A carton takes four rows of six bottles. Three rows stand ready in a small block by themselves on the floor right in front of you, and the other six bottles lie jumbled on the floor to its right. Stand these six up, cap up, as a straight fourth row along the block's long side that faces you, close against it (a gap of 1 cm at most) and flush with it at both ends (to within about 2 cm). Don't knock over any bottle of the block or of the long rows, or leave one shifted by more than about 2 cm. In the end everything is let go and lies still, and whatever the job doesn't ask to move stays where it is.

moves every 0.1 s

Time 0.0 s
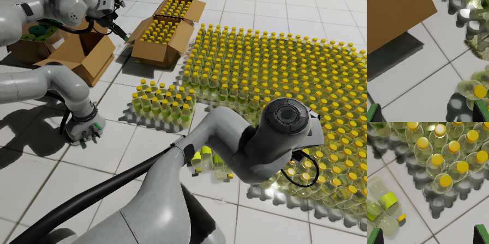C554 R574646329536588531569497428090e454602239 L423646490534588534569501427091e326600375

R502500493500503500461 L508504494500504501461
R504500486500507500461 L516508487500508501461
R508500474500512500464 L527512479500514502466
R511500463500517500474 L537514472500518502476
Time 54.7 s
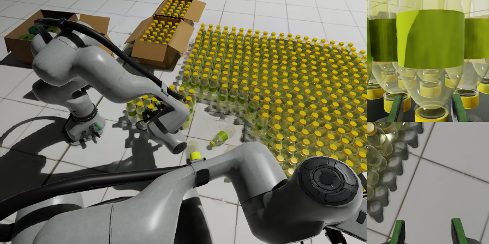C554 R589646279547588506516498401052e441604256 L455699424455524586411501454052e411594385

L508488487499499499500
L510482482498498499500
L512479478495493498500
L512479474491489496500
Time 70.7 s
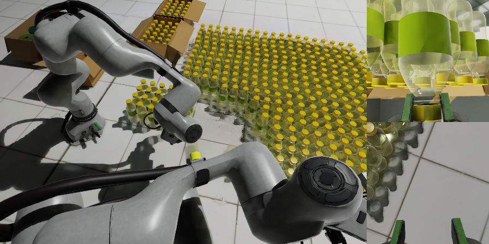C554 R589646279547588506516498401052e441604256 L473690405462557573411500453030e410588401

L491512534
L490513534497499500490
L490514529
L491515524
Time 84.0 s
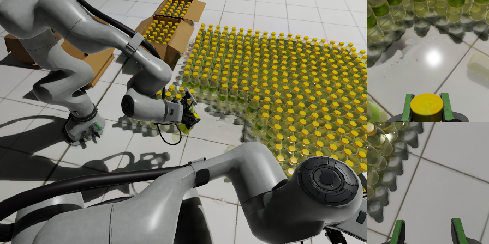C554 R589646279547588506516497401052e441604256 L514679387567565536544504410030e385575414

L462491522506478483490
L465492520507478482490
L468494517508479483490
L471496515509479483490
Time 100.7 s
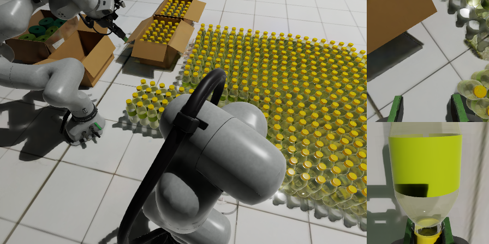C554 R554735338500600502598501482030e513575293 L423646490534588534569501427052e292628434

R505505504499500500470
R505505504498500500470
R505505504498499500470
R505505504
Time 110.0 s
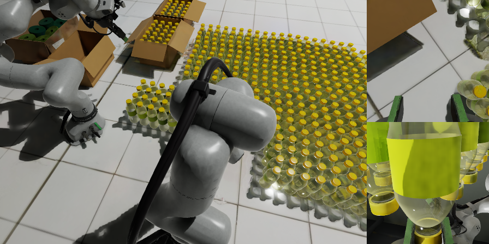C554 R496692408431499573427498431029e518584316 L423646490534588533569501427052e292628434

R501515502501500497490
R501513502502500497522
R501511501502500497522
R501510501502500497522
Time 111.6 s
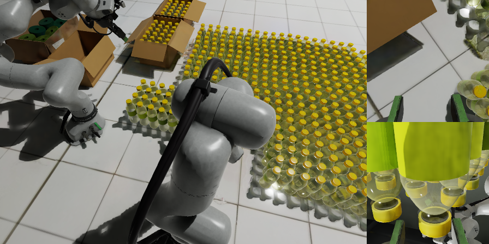C554 R496694409431499573427500431052e518584317 L423646490534588533569501427052e292628434

R517476481491501491500
R522465474485501486500
R524455468481501482500
R524451465479501481500
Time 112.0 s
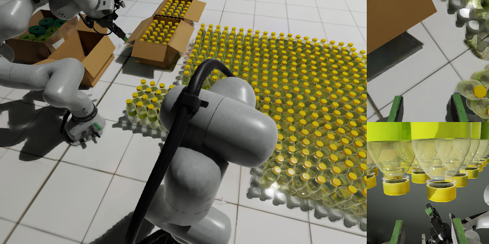C554 R502687406431516571429501430052e512578302 L423646490534588533569501427052e292628434

R523451464478502480500
R520458465479503480500
R517466467479504480500
R511481474485504486500
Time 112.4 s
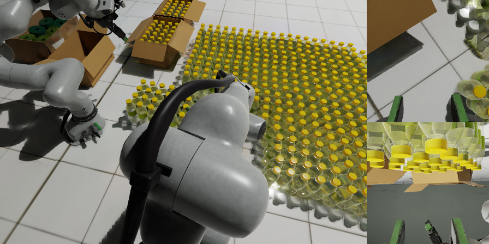C554 R507673400436541565429501429052e501573278 L423646490534588533569501427052e292628434

R507493481490504491500
R506504485494503495500
R506511488495502497500
R507512490495502498500
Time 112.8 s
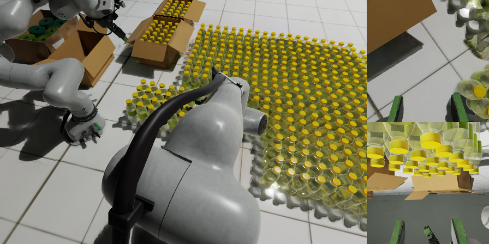C554 R507670398439546564429502430052e497574270 L423646490534588533569501427052e292628434

R507510492496502498500
R507509493496502498500
R507508493496502498500
R507508494496502498500
R507508494496502498500
R507508494496502498500
R507508494496502498500
R507508494496502498500
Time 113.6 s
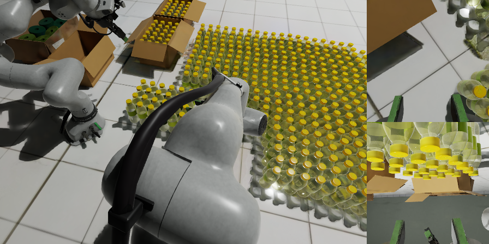C554 R508671397439548564428501430052e497574270 L423646490534588533569501427052e292628434

R506506494497502498500
R504504496
R501501497
R500500498
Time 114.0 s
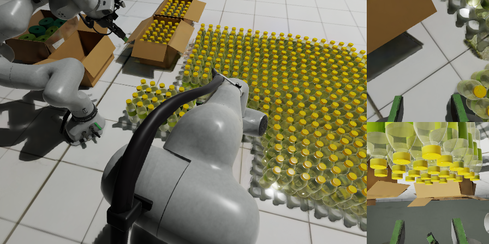C554 R509672396441550563427501431052e497574270 L423646490534588533569501427052e292628434

R500499498
R500499498
R500499498
R500499498
R500499498
R500499498
R500498498
R499498499
hold
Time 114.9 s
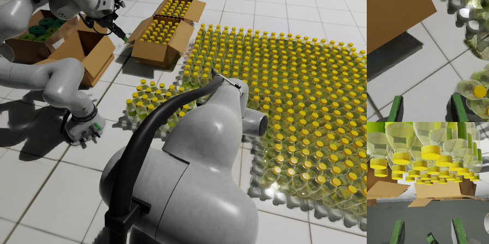C554 R509672396441550563427501432052e496574269 L423646490534588533569501427052e292628434

hold
hold
hold
hold
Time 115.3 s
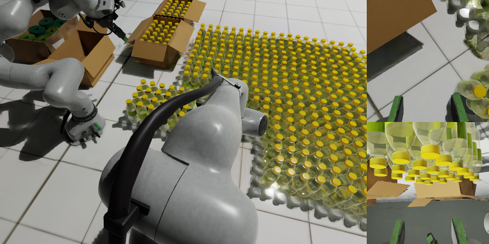C554 R509672396441550563427501432052e496574269 L423646490534588533569501427052e292628434

hold
hold
hold
hold
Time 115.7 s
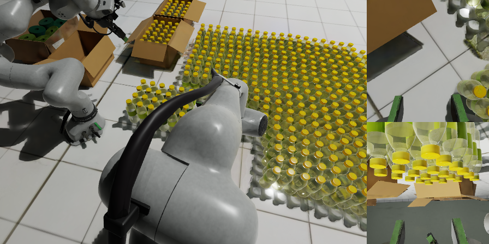C554 R509672396441550563427501432052e496574269 L423646490534588533569501427052e292628434

hold
hold
hold
hold
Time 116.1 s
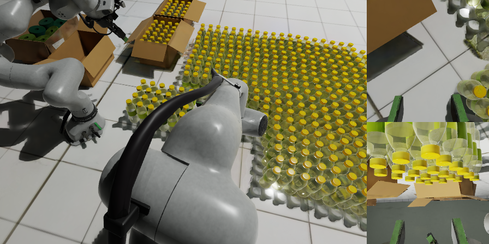C554 R509672396441550563427501432052e496574269 L423646490534588533569501427052e292628434

done
